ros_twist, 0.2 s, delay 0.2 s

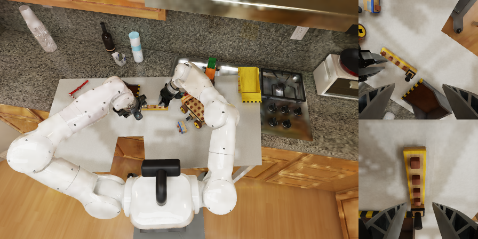R 547 41 94, 1 50 -87, -100 3 1, 37. L 418 138 225, 33 -5 -94, -52 83 -22, 66. Camera -117 -39 1085, 48 -3 -88, -3 -100 2

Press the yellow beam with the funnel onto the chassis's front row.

right_twist: {linear: {x: 0.003, y: -0.003, z: 0.001}, angular: {x: 0.00, y: 0.00, z: 0.00}}
right_gripper: {position: 0.038}
left_twist: {linear: {x: 0.000, y: 0.000, z: 0.000}, angular: {x: 0.00, y: 0.00, z: 0.00}}
left_gripper: {position: 0.067}
